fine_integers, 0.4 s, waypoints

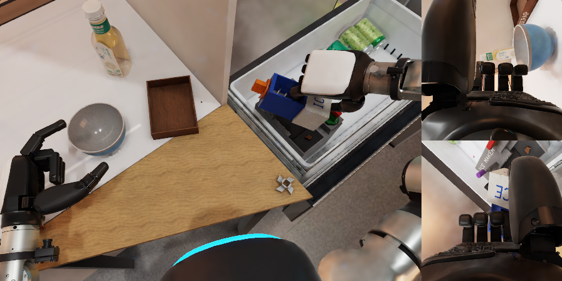R 339 -285 94, -5 8 -100, 55 84 5, 61, tips -67 61 190, -70 140 196, -56 85 122, -74 95 117, -93 101 109. L 322 198 163, 53 -83 17, -83 -55 -13, 97, tips -25 -37 201, -26 -152 207, -29 -83 134, -49 -88 131, -70 -93 128. Camera 72 19 630, 40 -10 -91, -25 -97 0
33915,-28519,9429,-8756,-29447,-1055,6086,-6653,6108,18964,-7046,13977,19557,-5587,8518,12190,-7429,9493,11674,-9251,10131,10861,32211,19799,16273,14249,-9172,18151,9700,-2475,-3711,20085,-2594,-15234,20740,-2911,-8310,13427,-4909,-8751,13061,-6991,-9278,12808

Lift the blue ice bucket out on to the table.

31580,-20845,10926,-1241,-31476,-1002,4513,-6652,6090,18969,-7046,13953,19552,-5585,8519,12188,-7428,9493,11674,-9251,10131,10861,32212,19798,16285,14247,-9175,18153,9700,-2473,-3711,20086,-2594,-15234,20740,-2911,-8311,13427,-4909,-8751,13061,-6991,-9278,12807
